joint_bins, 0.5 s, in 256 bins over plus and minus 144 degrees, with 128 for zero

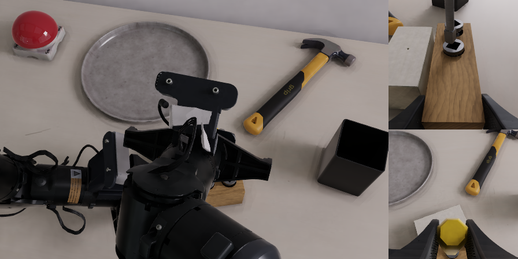R joints 52 104 -76 -52 56 89, 340 -23 196, 72 -6 -69, -8 -100 1, 24. L joints -19 122 -39 60 -55 -15, 312 41 43, 30 -83 -48, -94 -34 1, 48. Camera 92 -52 632, 50 9 -86, 19 -98 0

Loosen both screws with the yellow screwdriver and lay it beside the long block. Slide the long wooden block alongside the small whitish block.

128 128 128 128 128 129 0 128 128 128 128 128 128 13
